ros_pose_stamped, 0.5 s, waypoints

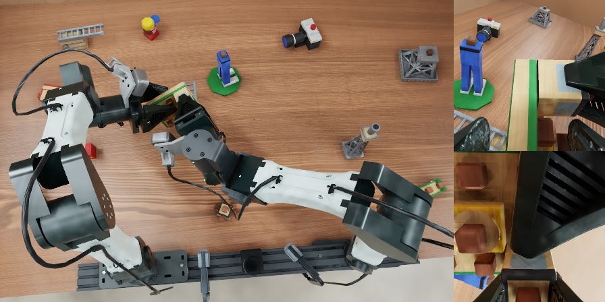R 329 119 195, 92 32 -23, 14 29 95, 31. L 349 165 179, 25 -93 -28, -92 -32 23, 47. Camera -4 50 883, 31 -1 -95, -7 -100 -1
right_pose: {position: {x: 0.3294, y: 0.1195, z: 0.1947}, orientation: {x: 0.378, y: 0.688, z: 0.460, w: 0.416}}
right_gripper: {position: 0.0307}
left_pose: {position: {x: 0.3486, y: 0.1646, z: 0.1793}, orientation: {x: 0.689, y: -0.404, z: 0.430, w: 0.421}}
left_gripper: {position: 0.0475}

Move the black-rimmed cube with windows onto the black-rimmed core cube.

right_pose: {position: {x: 0.3296, y: 0.1189, z: 0.1954}, orientation: {x: 0.378, y: 0.687, z: 0.461, w: 0.416}}
right_gripper: {position: 0.0151}
left_pose: {position: {x: 0.3478, y: 0.1643, z: 0.1808}, orientation: {x: 0.690, y: -0.404, z: 0.426, w: 0.423}}
left_gripper: {position: 0.0110}
